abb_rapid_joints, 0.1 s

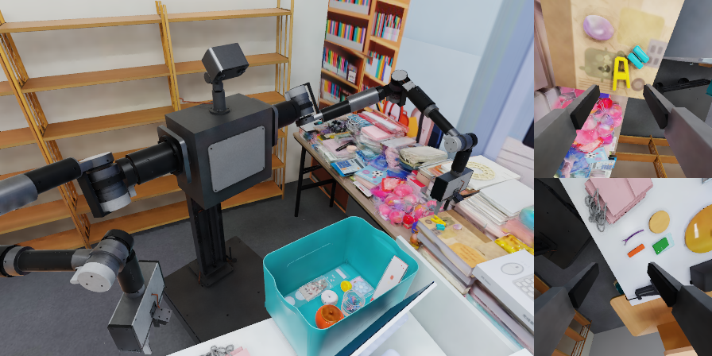R joints 22 26 -11 -109 102 95 -2, 436 -469 301, 0 0 -100, 72 -69 0, 54. L joints -32 40 50 -83 -114 70 -9, 637 585 209, 0 0 -100, -19 -98 0, 49. Torso joints 530. Base. Camera 901 -538 997, -62 55 -56, 66 75 0
T_ROB_R: MoveAbsJ [22.0,26.0,-10.8,-108.7,102.1,95.5,-1.7], vmax, fine, tool0;
T_ROB_R: g_MoveTo 54.3;
T_ROB_L: MoveAbsJ [-31.7,39.5,49.6,-83.0,-114.0,70.0,-8.8], vmax, fine, tool0;
T_ROB_L: g_MoveTo 48.6;
Set_torso [530.0];
Set_base [0.0,0.0,0.0];

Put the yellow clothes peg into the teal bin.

T_ROB_R: g_MoveTo 53.9;
T_ROB_L: MoveAbsJ [-32.0,39.6,50.0,-83.0,-114.2,69.9,-8.7], vmax, fine, tool0;
T_ROB_L: g_MoveTo 48.4;
